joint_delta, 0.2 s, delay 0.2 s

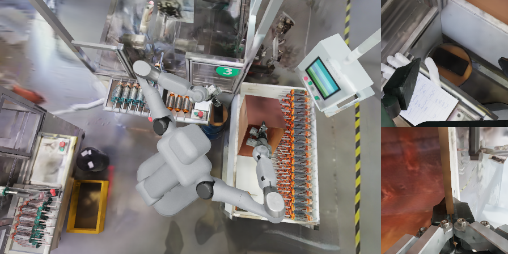R joints -112 -41 61 115 15 -13 4, 576 -91 926, 69 50 -53, 36 39 85, 5. L joints 106 19 -83 -135 -146 29 -60, 424 223 945, 55 -7 -83, -14 -99 -1, 88. Camera -67 -144 2437, 14 20 -97, 82 -57 0

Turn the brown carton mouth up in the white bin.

R512244581288656565162495
